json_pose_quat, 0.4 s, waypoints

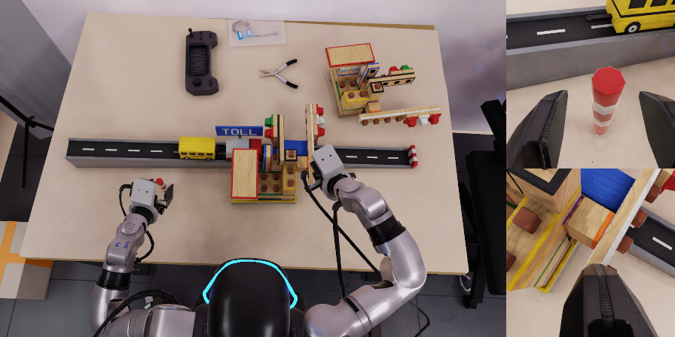R 358 -142 125, 53 35 -77, 54 -84 -1, 0. L 322 246 79, 85 -16 -50, -19 -98 -1, 51. Camera 49 -6 985, 34 2 -94, 6 -100 0
{"right": {"position": [0.358, -0.142, 0.125], "rotation": [0.099, -0.902, -0.266, -0.324], "gripper": 0.000}, "left": {"position": [0.322, 0.246, 0.079], "rotation": [0.043, 0.862, -0.088, 0.497], "gripper": 0.051}}

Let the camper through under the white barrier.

{"right": {"position": [0.357, -0.142, 0.110], "rotation": [0.098, -0.904, -0.261, -0.324]}, "left": {"position": [0.303, 0.248, 0.094], "rotation": [0.042, 0.858, -0.083, 0.506]}}
